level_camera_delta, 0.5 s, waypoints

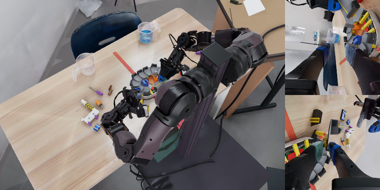R 82 953 674, -52 63 -58, -60 -75 -28, 8. L -14 935 607, 55 18 82, 12 95 -30, 24. Camera 1105, 0 85 53, 100 0 0

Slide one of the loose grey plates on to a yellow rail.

R500500500500500500492 L516495517487552542499
